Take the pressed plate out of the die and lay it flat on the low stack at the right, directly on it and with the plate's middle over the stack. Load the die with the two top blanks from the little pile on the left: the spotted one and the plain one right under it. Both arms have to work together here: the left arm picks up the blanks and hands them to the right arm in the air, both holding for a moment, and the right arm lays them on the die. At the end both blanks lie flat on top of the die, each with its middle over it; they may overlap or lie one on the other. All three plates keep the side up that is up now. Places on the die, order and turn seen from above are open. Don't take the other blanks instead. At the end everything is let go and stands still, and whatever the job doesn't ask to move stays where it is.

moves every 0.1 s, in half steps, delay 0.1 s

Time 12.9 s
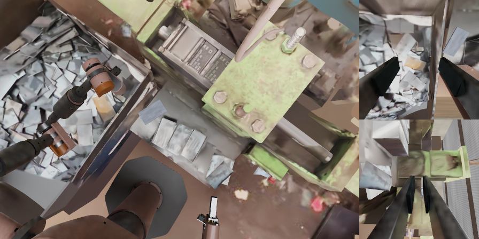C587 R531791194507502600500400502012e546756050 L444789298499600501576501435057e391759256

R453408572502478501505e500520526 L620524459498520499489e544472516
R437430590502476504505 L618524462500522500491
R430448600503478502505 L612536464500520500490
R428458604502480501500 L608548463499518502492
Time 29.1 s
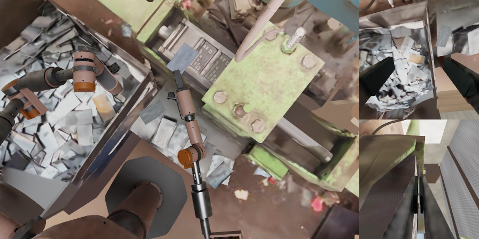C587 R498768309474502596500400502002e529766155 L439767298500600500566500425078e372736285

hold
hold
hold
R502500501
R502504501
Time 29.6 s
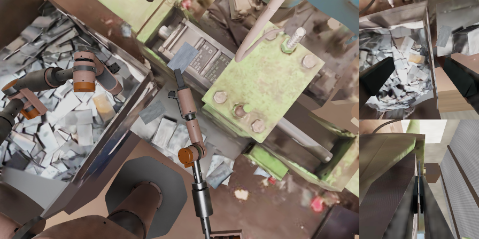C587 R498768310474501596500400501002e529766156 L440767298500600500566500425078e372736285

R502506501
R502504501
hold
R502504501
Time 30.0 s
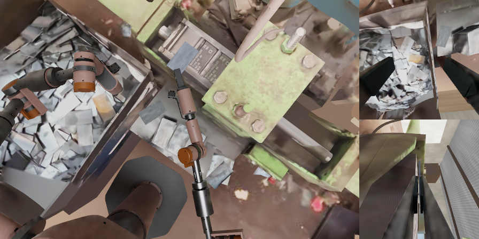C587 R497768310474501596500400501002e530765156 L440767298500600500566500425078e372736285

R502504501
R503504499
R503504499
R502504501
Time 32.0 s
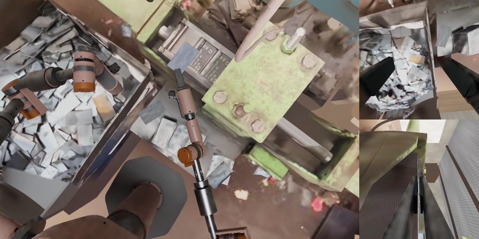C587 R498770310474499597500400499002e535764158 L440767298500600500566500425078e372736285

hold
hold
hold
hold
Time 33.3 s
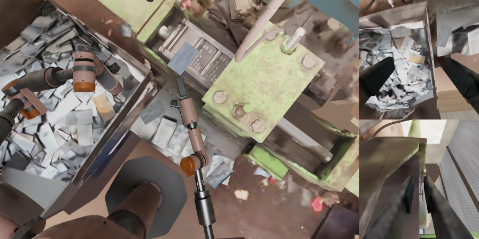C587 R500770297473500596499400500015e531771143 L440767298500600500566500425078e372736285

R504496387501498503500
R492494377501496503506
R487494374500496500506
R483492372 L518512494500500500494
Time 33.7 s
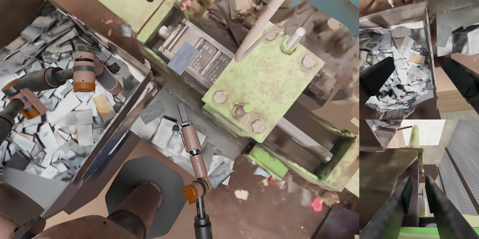C587 R499769273471500596500400500021e528777120 L440767298500600500566500425078e373736285

R484492375500496500500 L532526490500500500494
R484492386500496500505 L554542482500500500489
R485494399500498500505 L569556477500498500489
R488496424 L583566469499500502489
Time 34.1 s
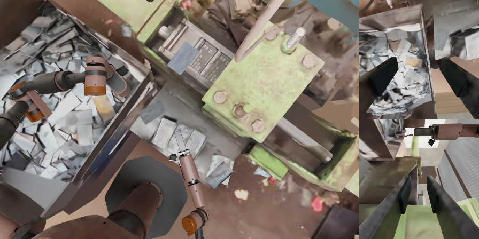C587 R497767249469500595500400500026e526778099 L450774296500600500567500426064e379738282

R491496447500498500500 L589572466499500502489
R494498472 L592574465500500500489
R496498491 L591574467500500500489
L582584471500500500489
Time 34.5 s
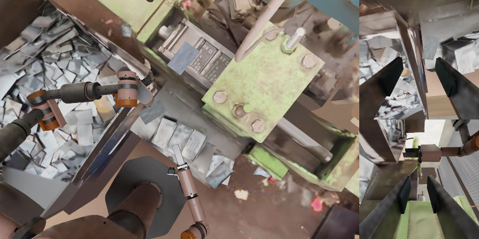C587 R496767242469500595500400500026e526777090 L469790289500600500568500426046e392742276

L572594472499500502489e557520453
L545606481501500503489e536528454
L524616484500498500489
L508608491499498502489
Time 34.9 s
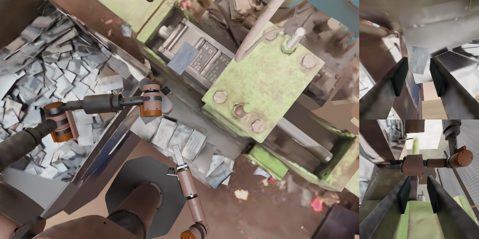C587 R496767242469500595500400500026e526777090 L480811285501600500568500427029e400746268

L501596494499500502489
L499572497500500500493
L499550497
L498526499
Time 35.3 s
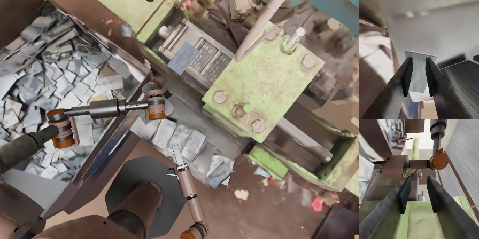C587 R496767242469500595500400500026e526777090 L480827285500600500568500427019e400749264

L498508499
hold
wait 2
L501506498
L504512498
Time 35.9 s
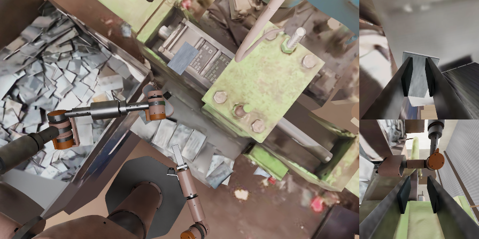C587 R496767242469500595500400500026e526777090 L480828285500600500568500427019e401750263

L503514499
L501514498
L498514499
L498512499
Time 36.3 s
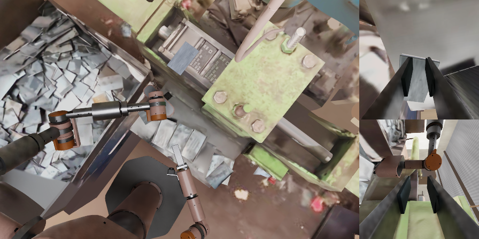C587 R496767242469500595500400500026e526777090 L481830285500600500568500427019e401750263

L500506500
hold
L498502499
L500500500
L502500501499496502500
L501502506
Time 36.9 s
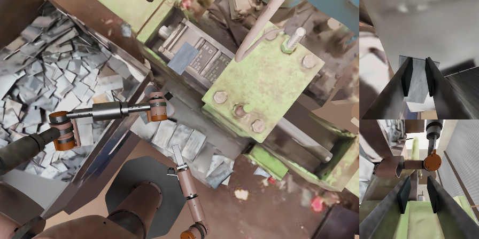C587 R496767242469500595500400500026e526777090 L481830285500600501568500427019e402750262

L501500506500496500500
L501500506
L501502506
L502502504500496500500
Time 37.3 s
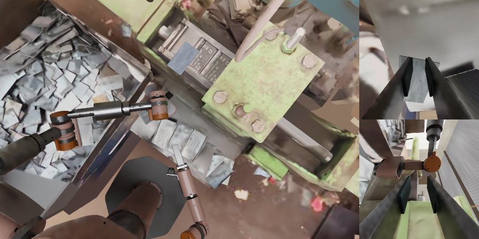C587 R496767242469500595500400500026e526777090 L482830286500600500570500428019e403749262

L501500503
L500500504
L501502506500498500500
hold
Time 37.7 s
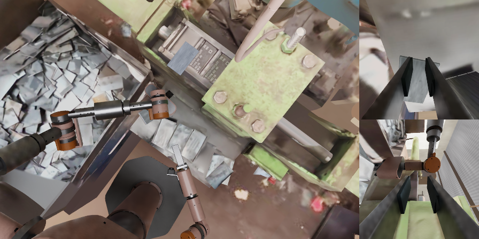C587 R496767242469500595500400500026e526777090 L482830286500600500571500430019e404749262

L501500503
L501500503500496500500
L501500506
L501500506
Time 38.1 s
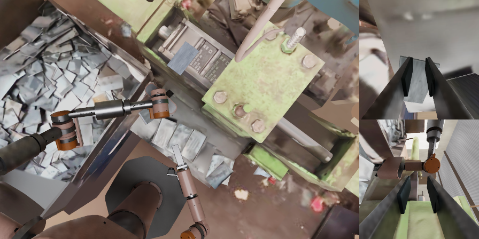C587 R496767242469500595500400500026e526777090 L482830287500600500572500431019e404748263

L501500506500498500500
hold
hold
hold
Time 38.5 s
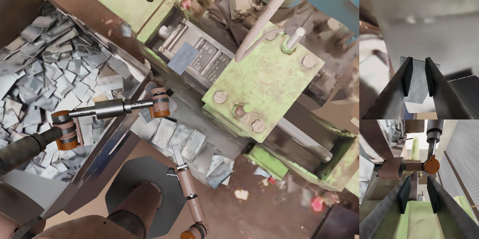C587 R496767242469500595500400500026e526777090 L483830288500600500573500431019e404748263

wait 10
L500494500
L500490500
L498492496500512500540
L495496492500526500540
L495500490500528500539
L495500490500528500519
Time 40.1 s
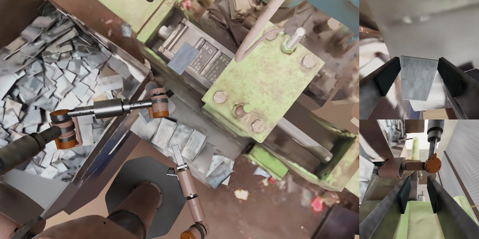C587 R496767242469500595500400500026e526777090 L482829287500600501562500422074e403748264

L499500494500516500500
hold
L500502500e502508489
L498504499e500510488
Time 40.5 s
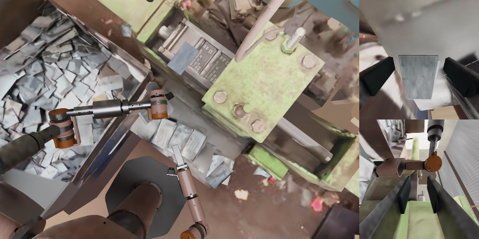C587 R496767242469500595500400500026e526777090 L481830286500600501556501417078e402748264

L498508499
L500510500
L500506500
L500504500
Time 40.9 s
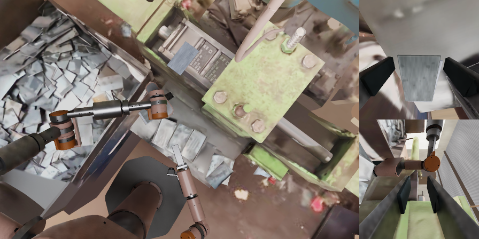C587 R496767242469500595500400500026e526777090 L481831286500600500556500417078e402749263

hold
hold
hold
hold
L502498501
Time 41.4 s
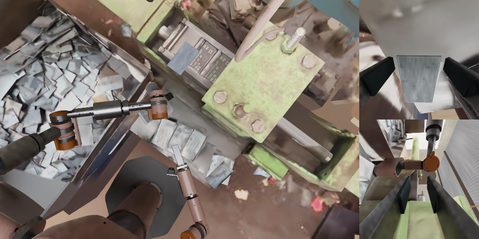C587 R496767242469500595500400500026e526777090 L481831286500600500556500417078e403749263

L502496501498502499500
hold
hold
hold
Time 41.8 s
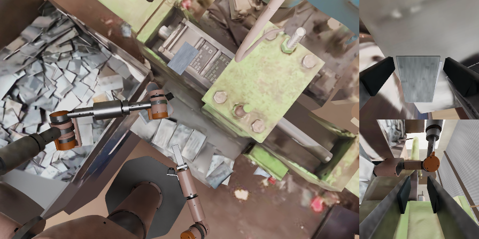C587 R496767242469500595500400500026e526777090 L481831286500600500555500417078e403749263

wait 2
L499498502
L500498500500500500494
L500500500500500500494
L500500500500500500489
L500500500500500500489
L500500500500500500489
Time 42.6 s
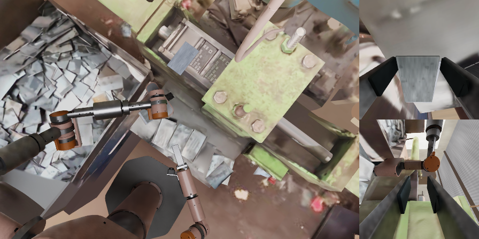C587 R496767242469500595500400500026e526777090 L481831286500600500555500417064e403749263

L499500502500500500489
L500500500500500500492
L500500500500500500494
L500500500500500500494
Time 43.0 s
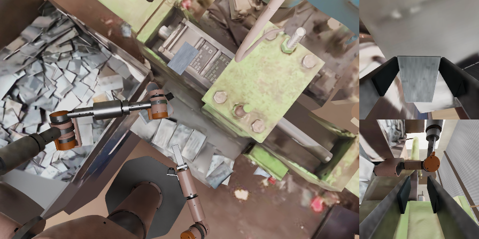C587 R496767242469500595500400500026e526777090 L481831286500600500555500417062e403749263

L500500500500500500504
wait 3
L500478500
L500458500
L502434501
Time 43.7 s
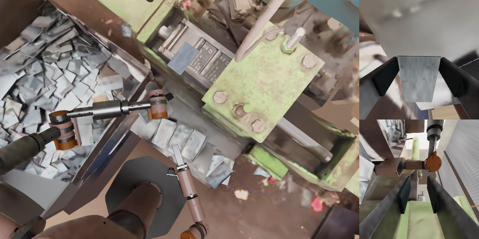C587 R496767242469500595500400500026e526777090 L481827285500600499555500417062e402749264

L502416501
L503396502
L503382502
L517378503501490498500
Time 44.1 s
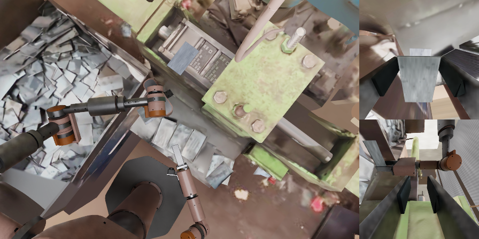C587 R496767242469500595500400500026e526777090 L481807285500600499555500417062e404744267

L529380502503478499500
R487502518500504500500 L540384499502470501500
R471502536500510500500 L549384500501466498500
R451500552502516501500 L547398501501468498500e551432513
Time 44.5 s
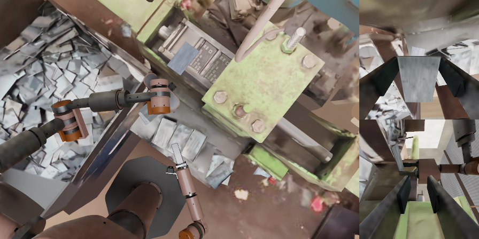C587 R493767245472500596499400500026e518776093 L488782286499600500573501431062e412734270

R442500563501518503500 L540412499500472500500e543428518
R450500554499514502500 L529434502500482500500
R463498541499512502500 L522452502501488498500
R482496522501508503500 L512476500500492500500
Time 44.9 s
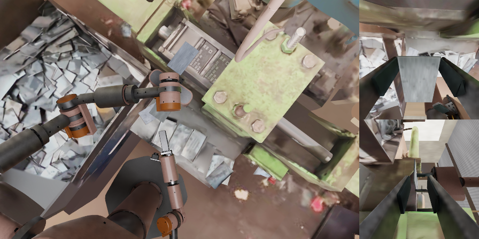C587 R484767256483500598499400500026e498773100 L494768286500600500583500444062e419724272

R494500506 L504496498e499486509
Le494490510
hold
hold
